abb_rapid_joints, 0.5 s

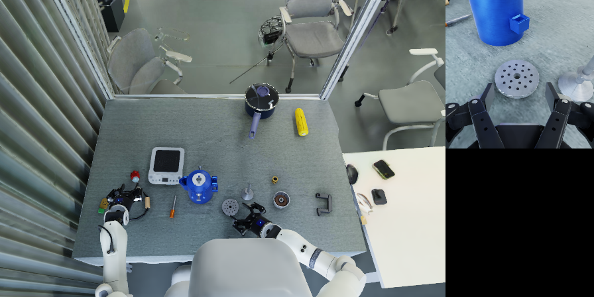R joints -21 -30 67 -84 51 7 6, 384 -75 34, 62 60 -51, 69 -72 0, 72. L joints -8 17 6 -74 -68 -9 -32, 490 374 74, 82 0 -57, 0 100 0, 57. Camera 45 15 1211, 48 -3 -88, -3 -100 1
T_ROB_R: MoveAbsJ [-21.1,-30.2,67.5,-83.7,51.5,6.6,5.8], vmax, fine, tool0;
T_ROB_R: g_MoveTo 71.7;
T_ROB_L: MoveAbsJ [-8.1,16.7,5.6,-73.9,-68.0,-9.2,-32.4], vmax, fine, tool0;
T_ROB_L: g_MoveTo 56.5;

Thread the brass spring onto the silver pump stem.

T_ROB_R: MoveAbsJ [-20.8,-39.1,63.4,-87.9,45.7,4.8,7.6], vmax, fine, tool0;
T_ROB_R: g_MoveTo 43.1;
T_ROB_L: g_MoveTo 56.1;
